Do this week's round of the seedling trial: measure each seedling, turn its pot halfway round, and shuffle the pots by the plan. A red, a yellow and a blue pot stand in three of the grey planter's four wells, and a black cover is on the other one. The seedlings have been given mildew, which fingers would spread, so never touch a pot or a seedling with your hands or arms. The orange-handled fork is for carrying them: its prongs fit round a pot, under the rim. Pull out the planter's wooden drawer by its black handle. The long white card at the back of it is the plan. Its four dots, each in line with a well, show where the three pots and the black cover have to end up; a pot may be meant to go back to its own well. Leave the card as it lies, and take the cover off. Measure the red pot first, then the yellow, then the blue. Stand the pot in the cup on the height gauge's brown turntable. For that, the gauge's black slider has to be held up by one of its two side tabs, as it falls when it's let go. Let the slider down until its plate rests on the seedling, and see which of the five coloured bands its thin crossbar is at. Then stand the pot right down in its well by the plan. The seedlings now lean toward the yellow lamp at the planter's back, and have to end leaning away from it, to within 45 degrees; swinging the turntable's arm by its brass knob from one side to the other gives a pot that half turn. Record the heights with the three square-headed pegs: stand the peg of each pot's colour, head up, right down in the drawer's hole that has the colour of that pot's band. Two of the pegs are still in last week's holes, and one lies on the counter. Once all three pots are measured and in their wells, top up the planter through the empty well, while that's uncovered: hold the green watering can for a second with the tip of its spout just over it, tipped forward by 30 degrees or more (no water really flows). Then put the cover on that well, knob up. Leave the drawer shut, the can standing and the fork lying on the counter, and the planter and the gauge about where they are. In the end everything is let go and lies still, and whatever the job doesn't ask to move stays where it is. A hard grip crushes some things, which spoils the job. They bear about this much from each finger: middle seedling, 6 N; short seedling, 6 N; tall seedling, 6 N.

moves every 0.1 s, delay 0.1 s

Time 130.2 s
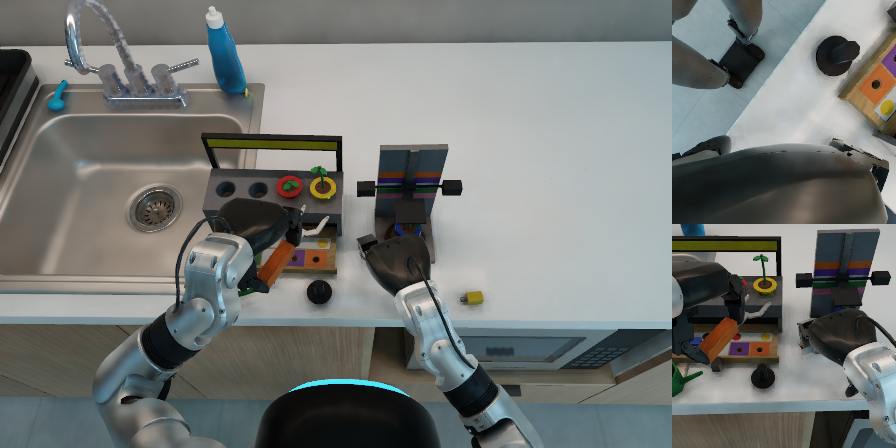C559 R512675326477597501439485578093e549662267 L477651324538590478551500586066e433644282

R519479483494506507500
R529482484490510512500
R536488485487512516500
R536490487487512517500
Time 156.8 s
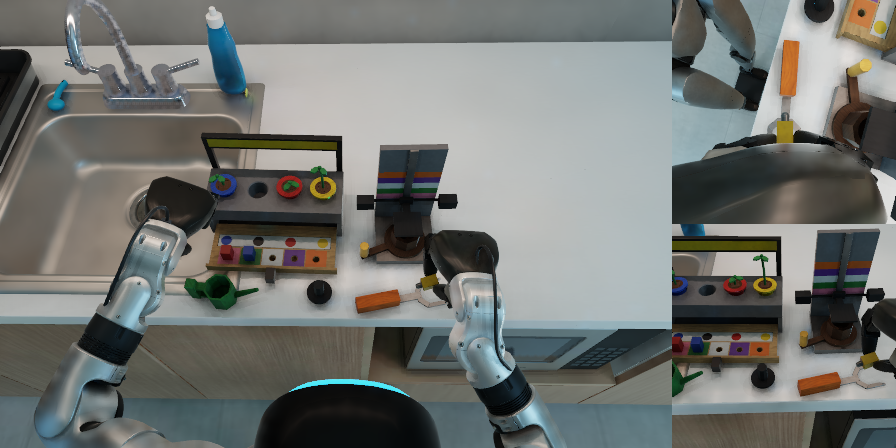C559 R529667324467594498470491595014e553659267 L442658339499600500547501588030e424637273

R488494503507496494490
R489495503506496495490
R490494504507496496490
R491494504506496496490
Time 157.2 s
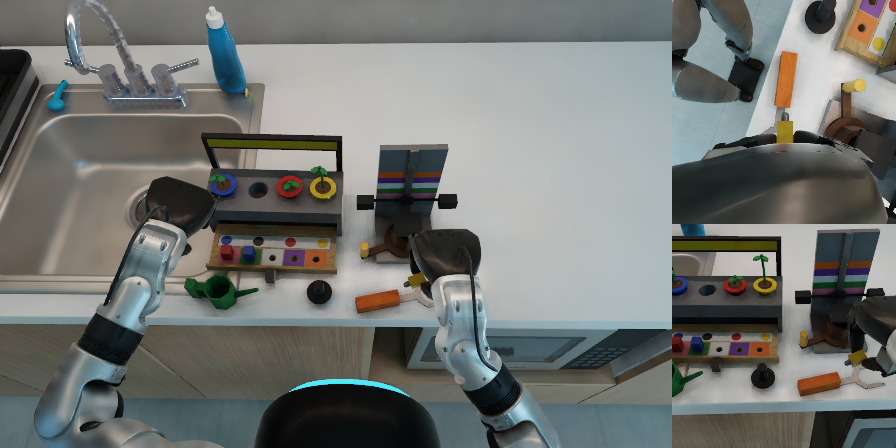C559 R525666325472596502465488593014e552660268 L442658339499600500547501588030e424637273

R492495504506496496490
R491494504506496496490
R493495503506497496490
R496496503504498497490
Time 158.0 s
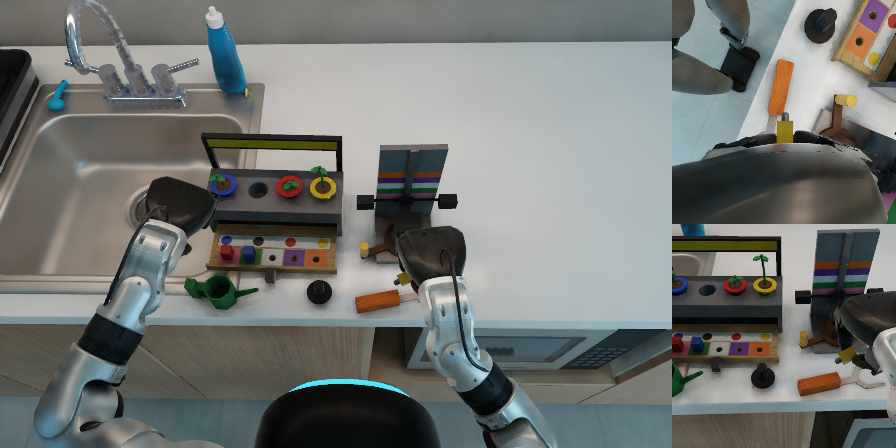C559 R522665325476597506459485590014e551659269 L442658339499600500547501588030e424637273

R500497502
R500498501
hold
hold
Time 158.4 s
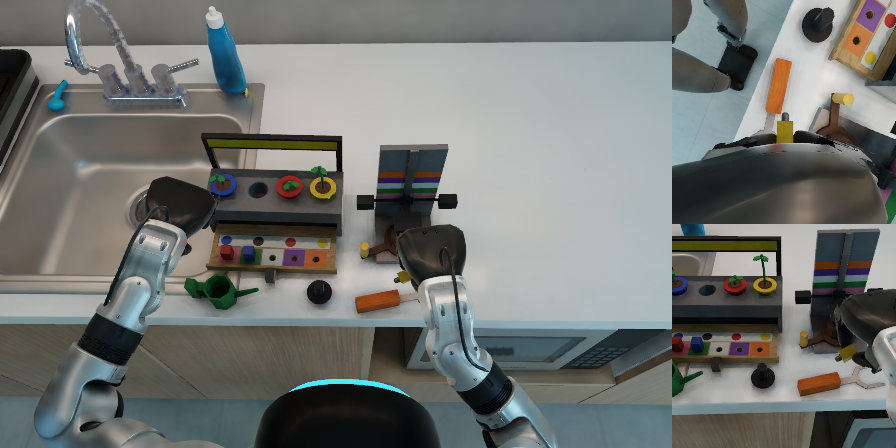C559 R522664326477597507459484590014e551659270 L442658339499600500547501588030e424637273

hold
R490498505505494498490
R481496510510488494490
R475496513513484492490
R474498513513483491490
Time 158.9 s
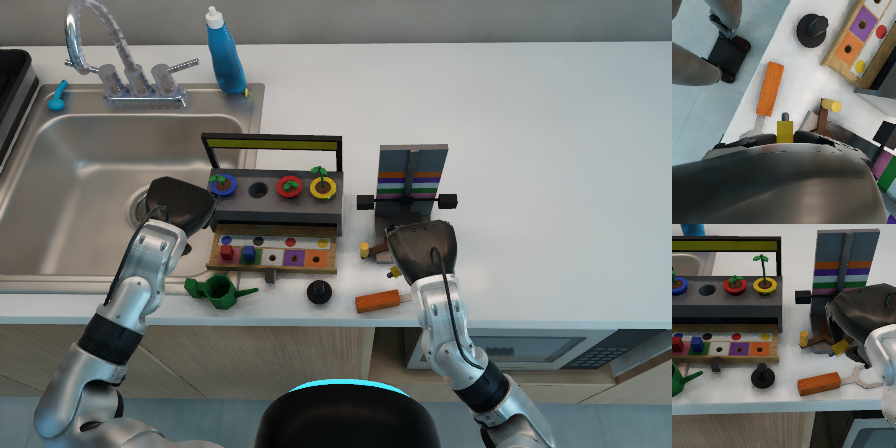C559 R516662329482597517446475581014e550659271 L442658339499600500547501588030e424637273

R474498512513483492490
R473497512513483492490
R473497512513484492490
R474498513514484491490
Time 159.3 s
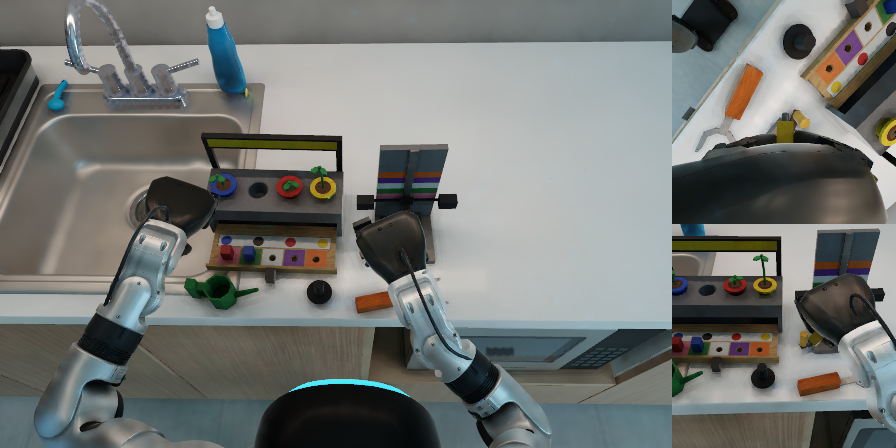C559 R508660333486595530431469565014e549658274 L442658339499600500547501588030e424637273

R477499512514484491490
R479499511514484490490
R480500509514484491490
R482501509514484491490
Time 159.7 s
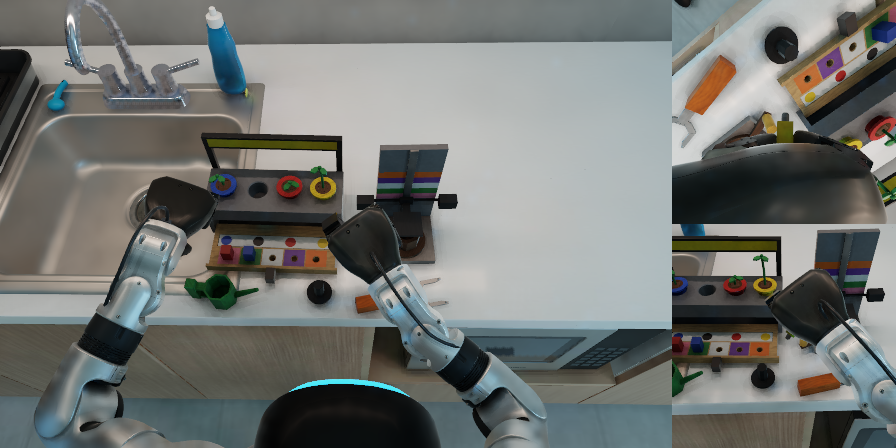C559 R500659337488589544417467544014e548656277 L442658339499600500547501588030e424637273

R484503507514484491490
R485503507514484491490
R487504505514485491490
R488505504514485491490
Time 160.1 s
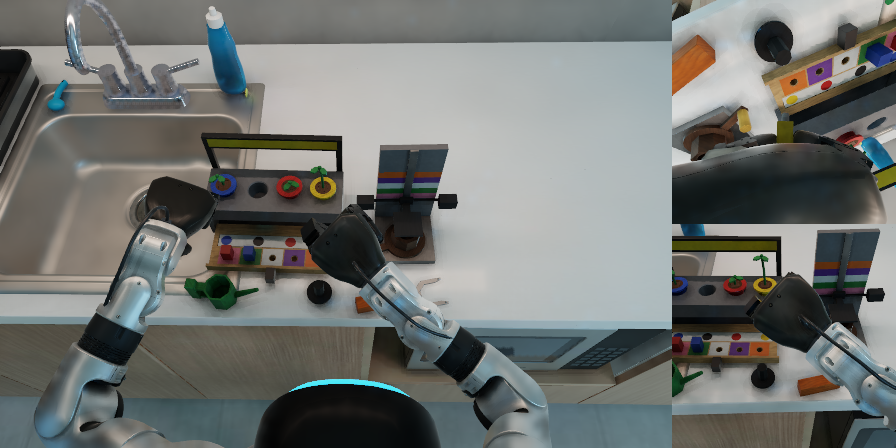C559 R493660339487581557407471521014e548653280 L442658339499600500547501588030e424637273

R490506502514485491490
R491507502514484491490
R493508501514484491490
R494508501514485491490
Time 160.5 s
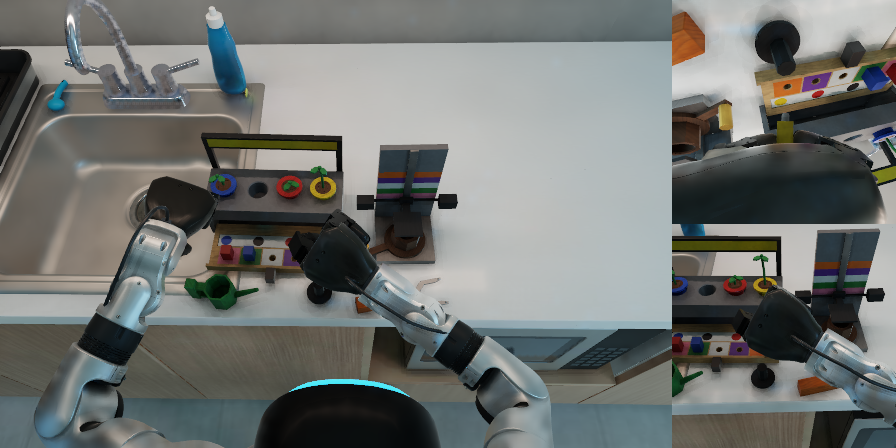C559 R489662339483572568402479497014e548652281 L442658339499600500547501588030e424637273

R494508500514485492490
R494507500515485492490
R495507500514485492490
R495506501513487493490e498490509
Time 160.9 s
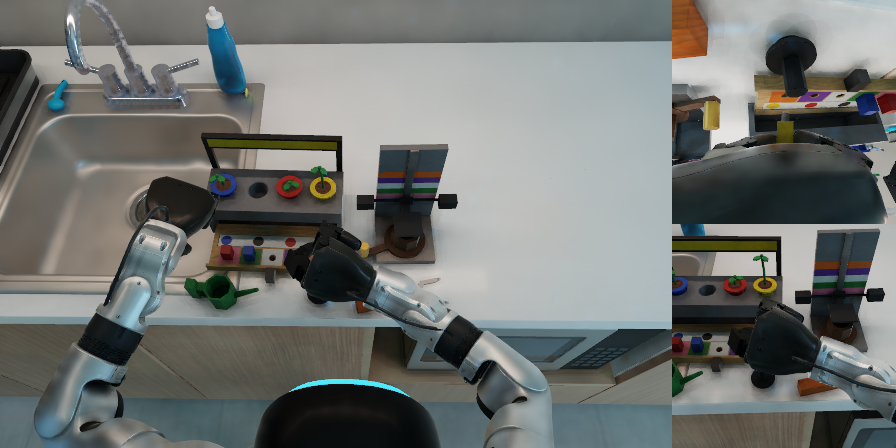C559 R486665338474560576404494472014e547650283 L442658339499600500547501588030e424637273

R497503502510491496490e498489509
R499505502506494498490
R502506502503497500490
R502506504503498500490
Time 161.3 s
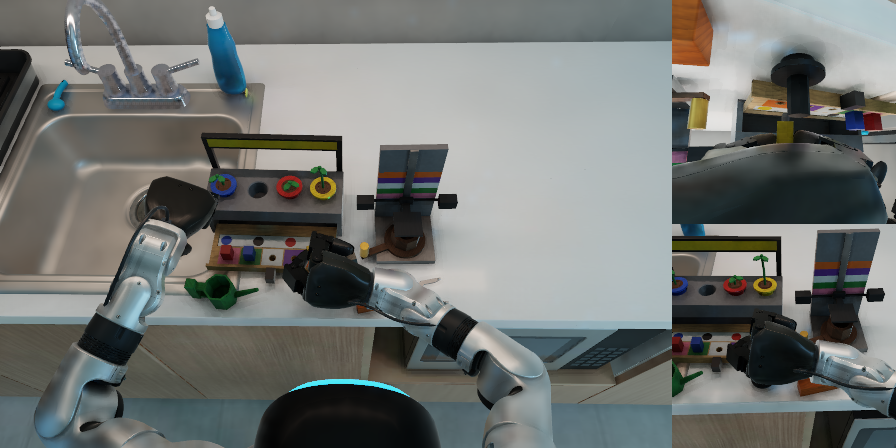C559 R485668337470555578407501463014e546648285 L442658339499600500547501588030e424637273

R501503504503499500490
R502501505e499495504
R503497505e500494504
R503497504500502502490
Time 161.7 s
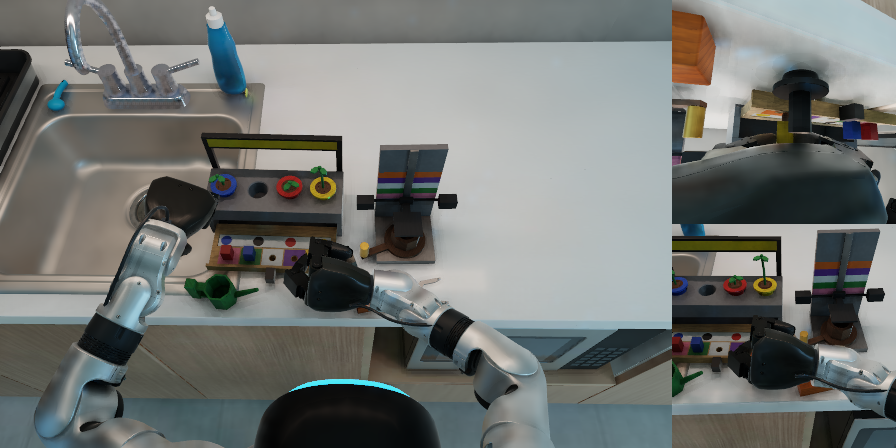C559 R484669337468553578409504460014e545648286 L442658339499600500547501588030e424637273

R504497505499503502490
R504496505500503502490
R503497505500503502490
R502497504
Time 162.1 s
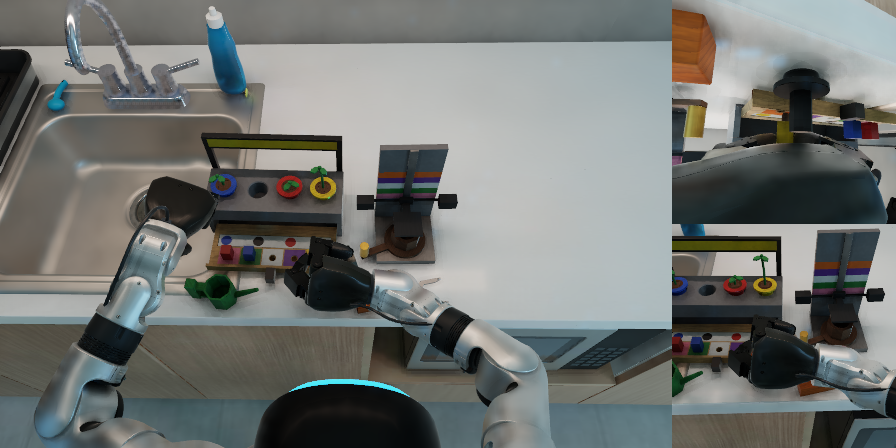C559 R485669338469553579408503461014e546647286 L442658339499600500547501588030e424637273

R501498502
hold
hold
hold
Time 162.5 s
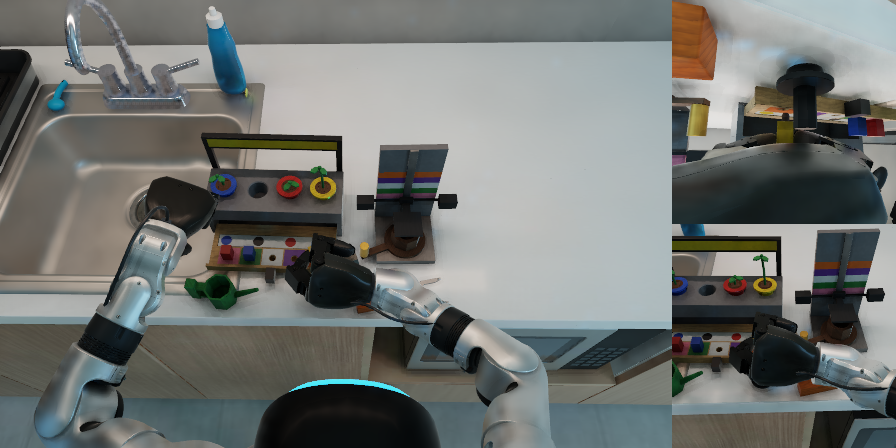C559 R485668338469553579407502462014e546647286 L442658339499600500547501588030e424637273

hold
R501500500
R501501501499500500490
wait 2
R499502499
R499504499
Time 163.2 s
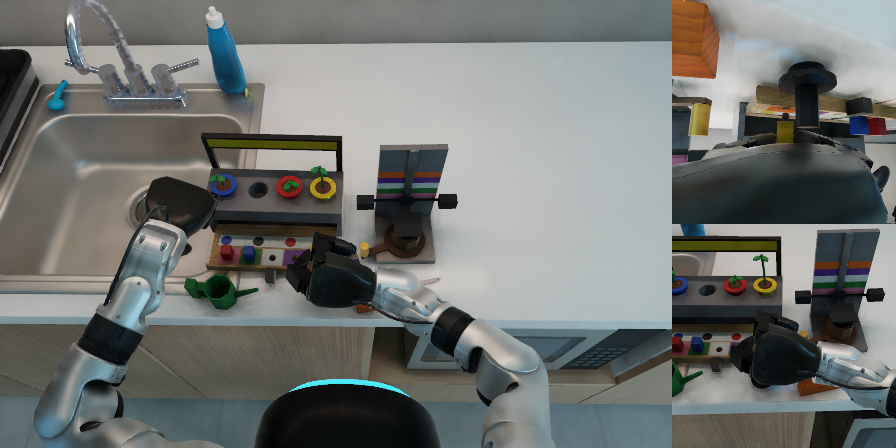C559 R485668338469553579407502463014e546647286 L442658339499600500547501588030e424637273

R499505499
R500506499
R500506499e498497502
R500507499e498497503
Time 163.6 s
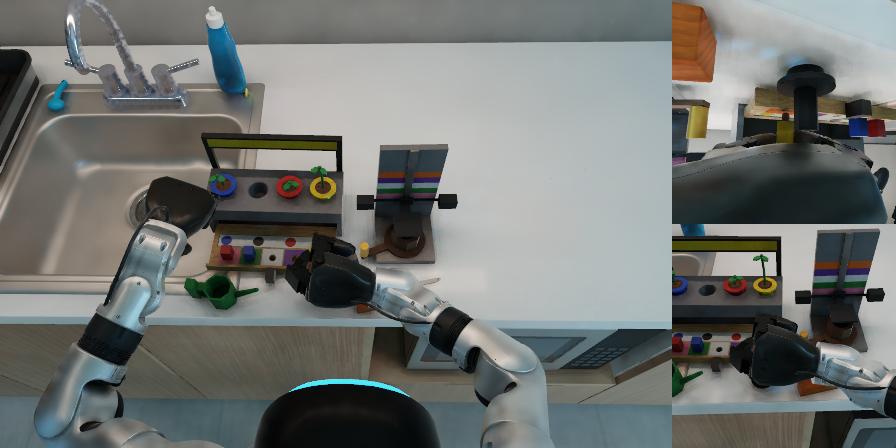C559 R485669338469553579407502462014e545647286 L442658339499600500547501588030e424637273

R500508499
R501509499
R500508498
R500506498
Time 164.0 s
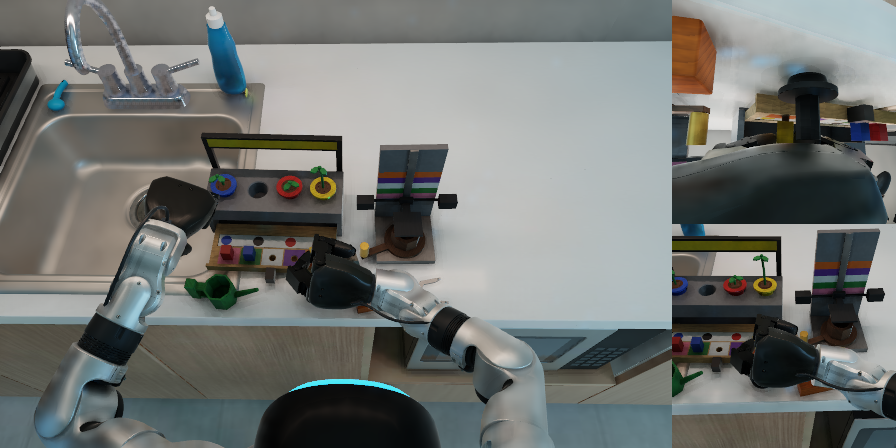C559 R485670339469552580407502463014e544647287 L442658339499600500547501588030e424637273

R500506497
R500506497
R499506497
R499506497
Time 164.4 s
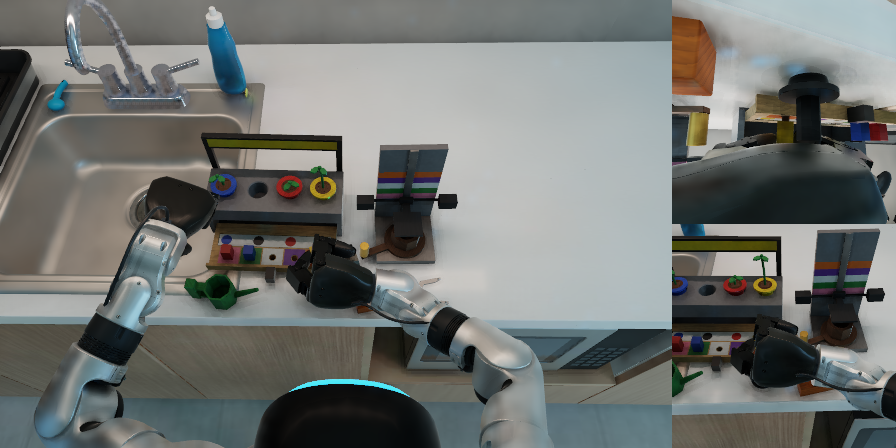C559 R485671339469552580407502463014e544647287 L442658339499600500547501588030e424637273

R500505498
R499502499
R499501499
hold
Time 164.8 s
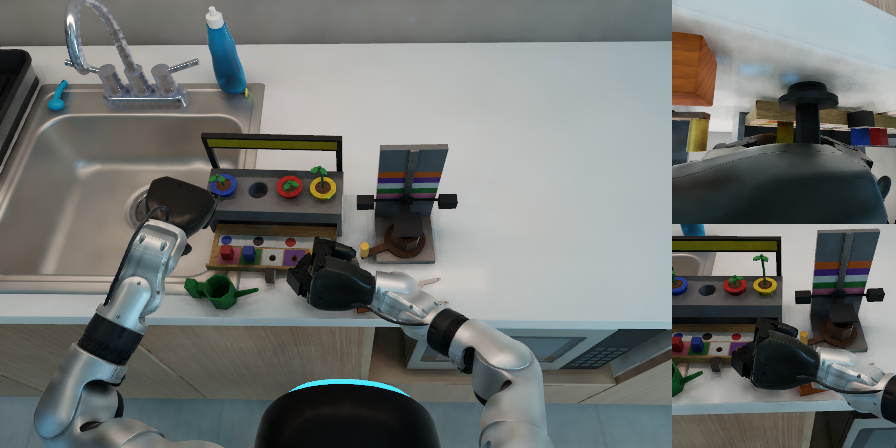C559 R485672338470553579407502463014e544647287 L442658339499600500547501588030e424638273

R500500499500499500516 L510506501500503500500
R500500499500499500516 L521511501500506500500
R499500499500499500513 L531517502500509501500
R500499501501500500509 L535517503501510501500
R501499501501501500507 L529514503501508501500
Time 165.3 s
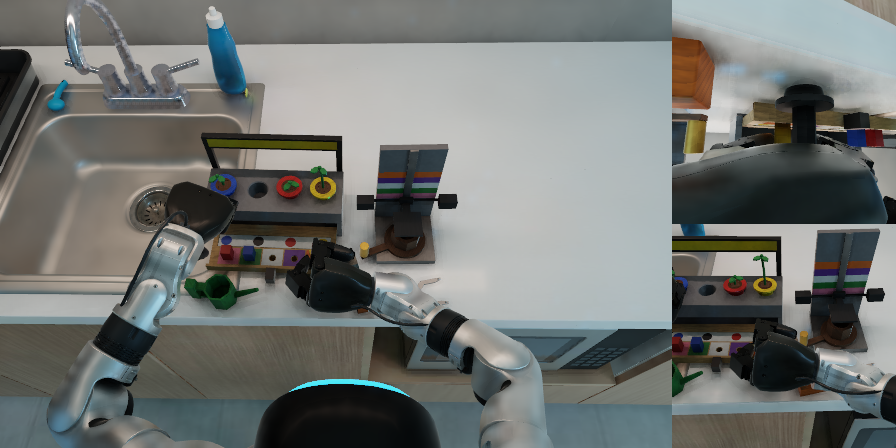C559 R485672338468553578408502461020e544647286 L451663339500600498554501584030e426641275

R501499501501501500506 L525513502501507501504
R501499501501501500505 L525512503501507502500
R503488497500501501505 L518508502501505501500
R505477493498501502500 L508504502501503501500
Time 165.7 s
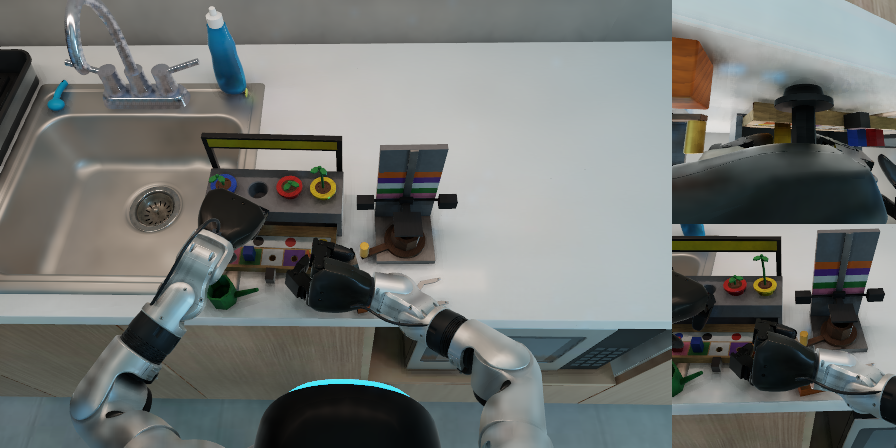C559 R485671338469553579407502463021e546646286 L460667339500600498561501579030e429643277

R516476489492501507500
R522481488487501513500
R530486489484503517500
R530487489484502518500
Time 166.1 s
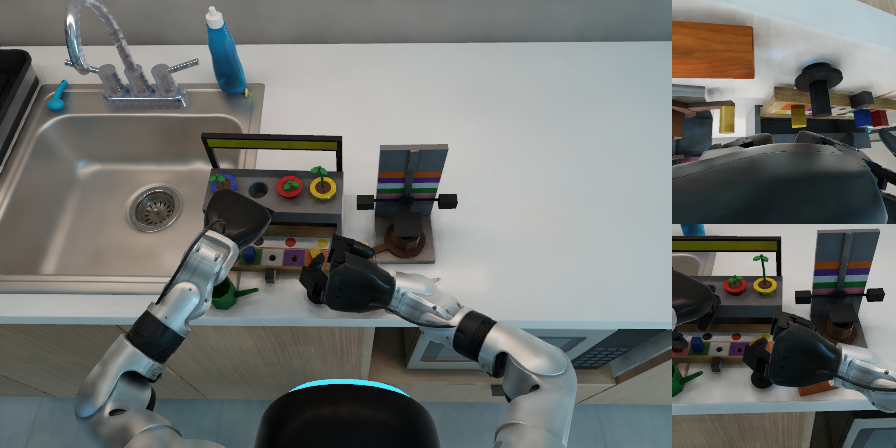C559 R496666334465560572407486467022e556643282 L460668339500600499561501579030e430644278

R531485490484502518500
R532485491484502518500
R532486491484503518500
R532486491484503518500
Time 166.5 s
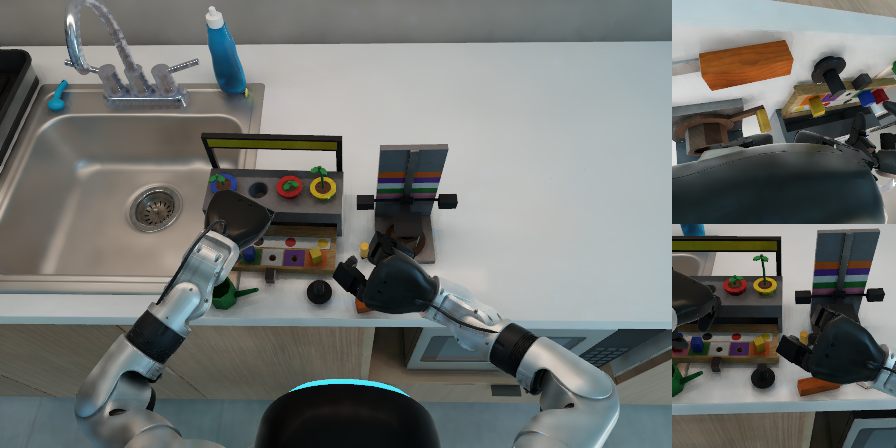C559 R506663331457565563410465474022e564641277 L460668339500600499561501579030e430644278

R532486491484503517500
R533486491484502517500
R534486491485502518500
R534486491485503518500
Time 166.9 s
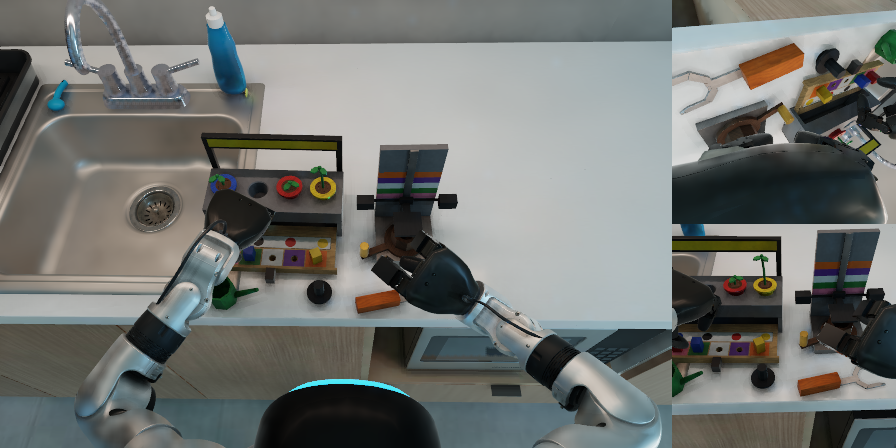C559 R518659328447567552417445486022e570637270 L460667339499600499562501579030e430644278

R535487491484503518500
R536487491484503518500
R536487491484503518500
R536487491484504517500
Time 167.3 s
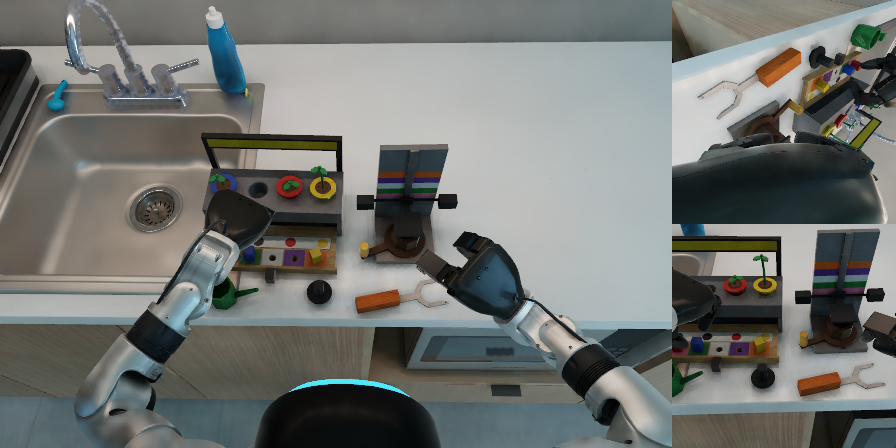C559 R530656324436565541429429501022e574632265 L460667339499600499562501579030e430644278

R524491495489503512500
R522492496491503511500
R521492496491502511500
R524492495490503510500
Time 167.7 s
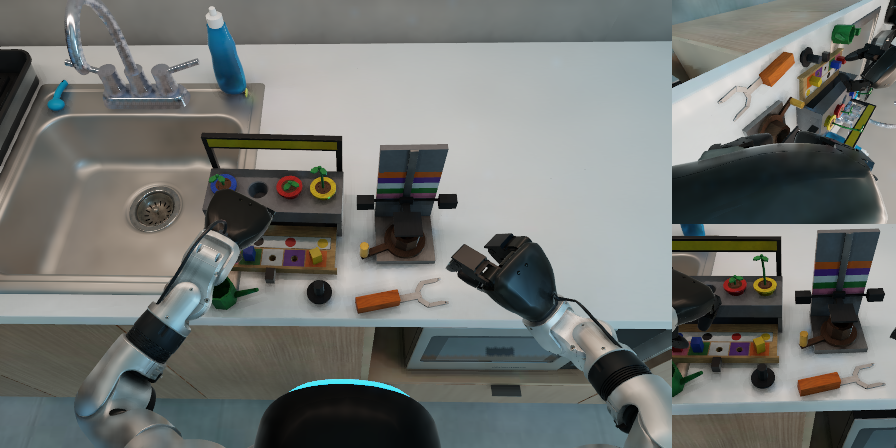C559 R538653323428561535439421512022e576629263 L460667339500600499562501579030e430644278

R518495496493502507500
R515496496494502506500
R514497497495502506500
R515496497495503505500
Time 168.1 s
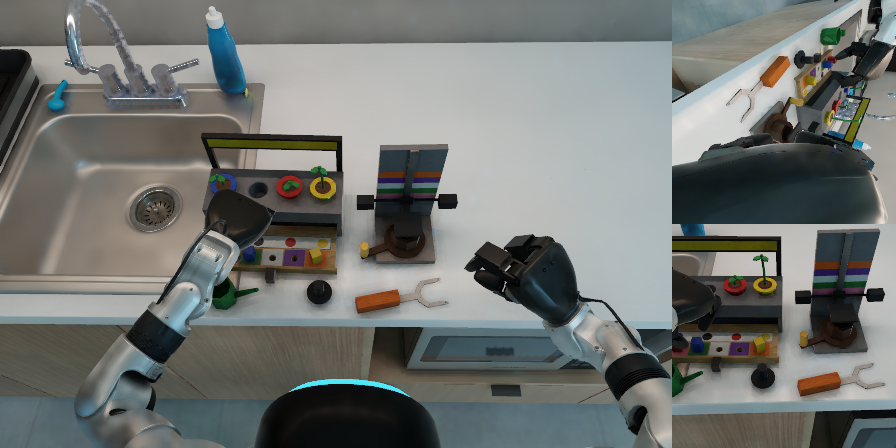C559 R543652321424558531446418519022e576628262 L460667339500600499562501579030e430644278

R514496498496503504500
R513497498496502504500
R512497498496502504500
R512497498496502504500
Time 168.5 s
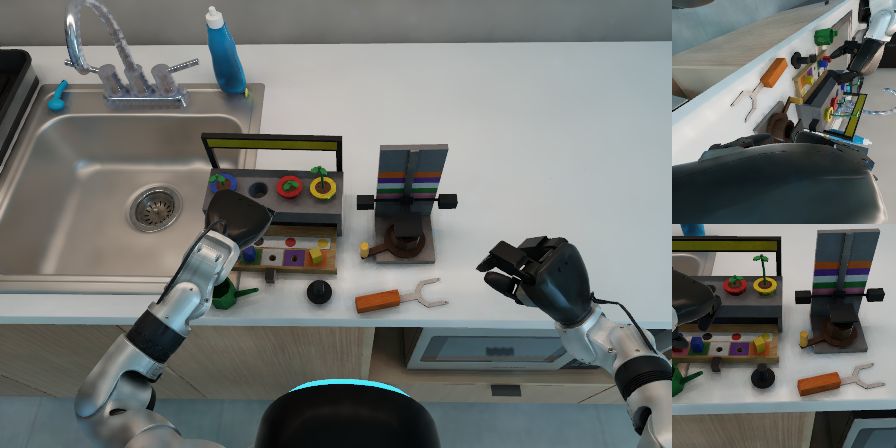C559 R546651320422555529450417523022e576627261 L460667339500600499562501579030e430644278

R510497498497502503500
R508498499498502502500
R506499500
R505499500
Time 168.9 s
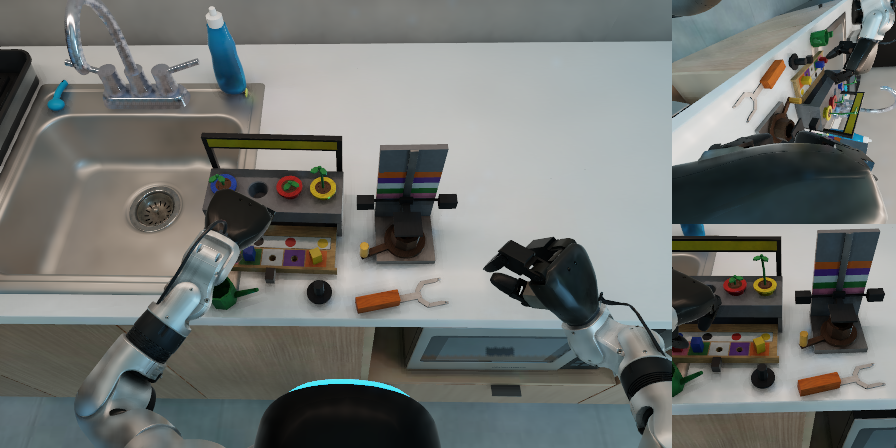C559 R547650320420554528452416525022e576627261 L460667339500600499562501579030e430644278

R505499500
R504499500
R503500500
R502500500
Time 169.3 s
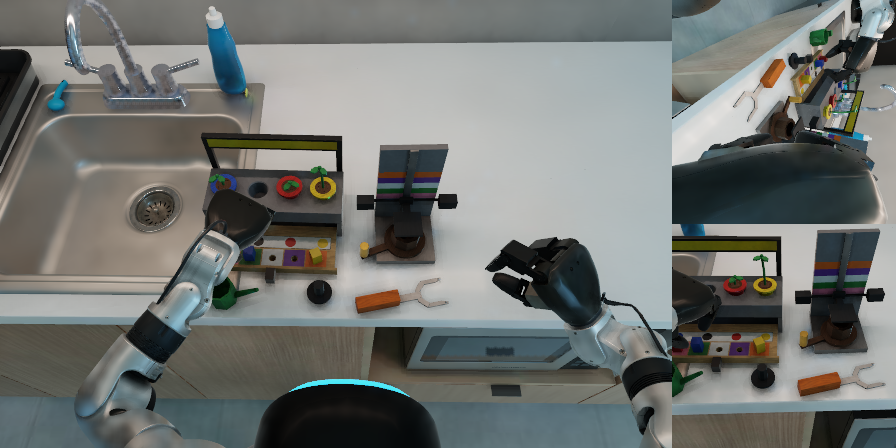C559 R548650320421554529452416526022e576627261 L460667339500600499562501579030e430644278

hold
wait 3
L500506500
L500512500
L499516499
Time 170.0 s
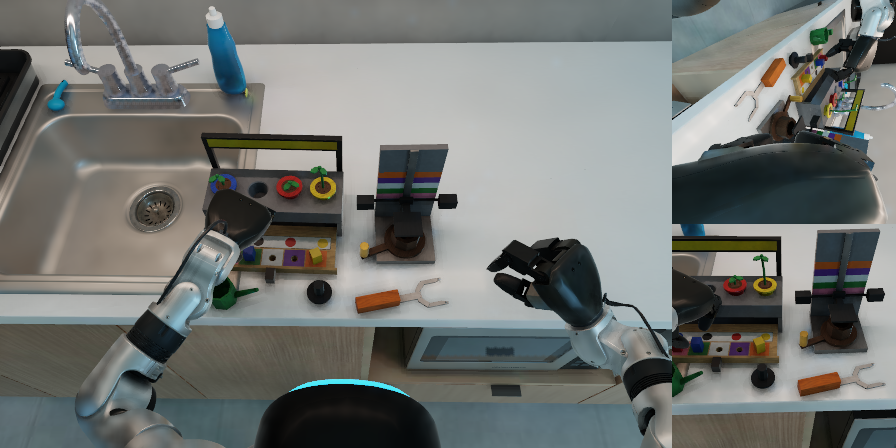C559 R548650320421554529452416526022e576627261 L460668340500600500562500579030e430644277

L498517499
L499513499
L499510499
L499506498
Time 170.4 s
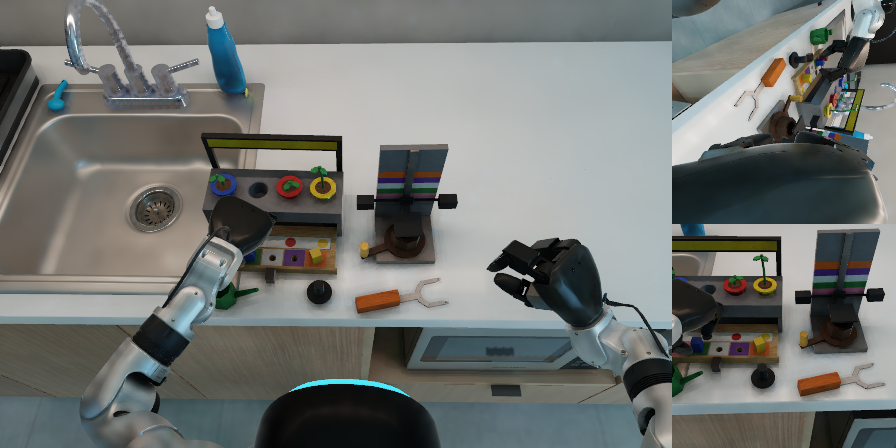C559 R548650320421554529452416526022e576627261 L460672340500600500562500579030e430646277

L499505498
L499505498499499501477
L499505498499499501477
L499505497498499501482
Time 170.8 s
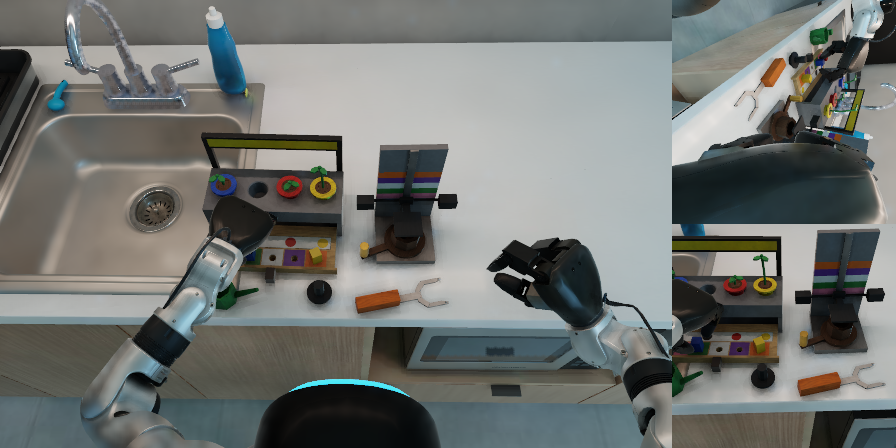C559 R548650320421554529453416526022e576627261 L460672340500600501562499579020e431646277

L499504498498500500491
L499504498498500500491
L499503498499500500491
L499497498
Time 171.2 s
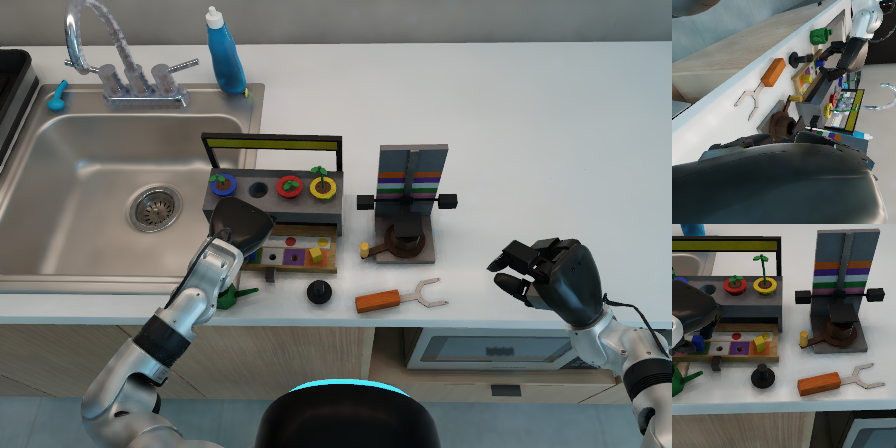C559 R548650320421554529453416526022e576627261 L460673340500600501561499579020e431646277

L499491498
L500486498
L500481500
L508473502501502499490
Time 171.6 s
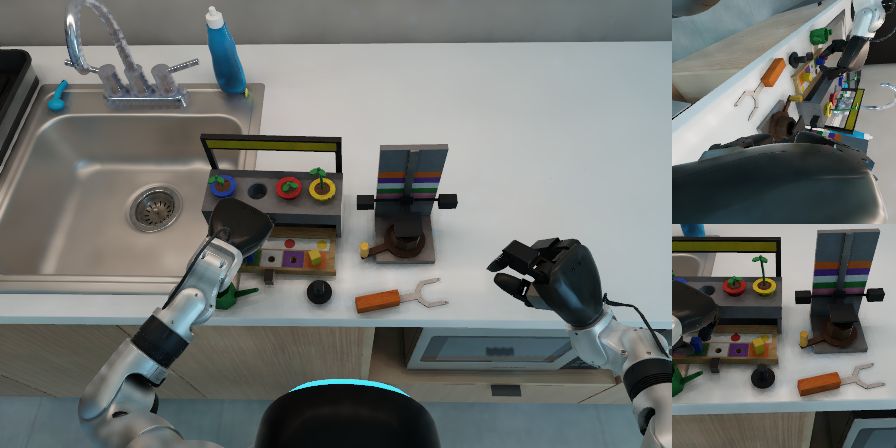C559 R548650320421554529453416526022e576627261 L460671339498600498561503579020e430645277

L515466503502504499490
L520478503503505498490
L519493502503505498490
L516503502502504499490
